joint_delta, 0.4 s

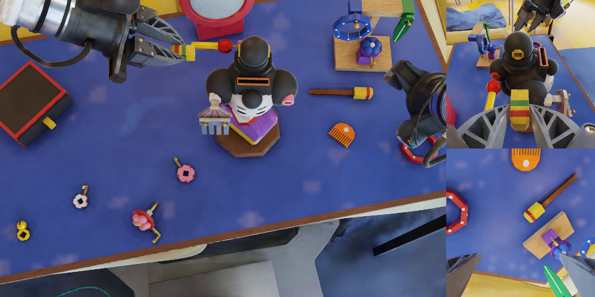R joints -32 3 6 -129 -34 10 49, 382 -332 325, 50 -5 -86, 68 65 35, 76. L joints -11 -46 32 -76 -72 -8 -64, 449 41 439, -12 -81 -57, -99 14 1, 17. Camera 78 31 1036, 34 -5 -94, -15 -99 0

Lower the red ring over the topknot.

R523473523623667382568501 L500500500500500500500483
